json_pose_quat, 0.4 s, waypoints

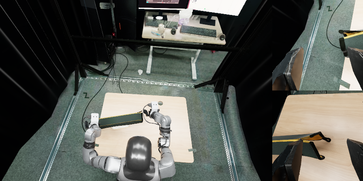R 410 -41 251, 63 41 -66, 26 -91 -32, 59. L 285 361 259, 61 48 -63, 24 -87 -43, 59. Camera -122 15 1295, 56 4 -83, 7 -100 1
{"right": {"position": [0.410, -0.041, 0.251], "rotation": [0.200, -0.910, -0.062, -0.357], "gripper": 0.059}, "left": {"position": [0.285, 0.361, 0.259], "rotation": [0.252, -0.902, -0.038, -0.349], "gripper": 0.059}}

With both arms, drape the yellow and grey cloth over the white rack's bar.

{"done": true}
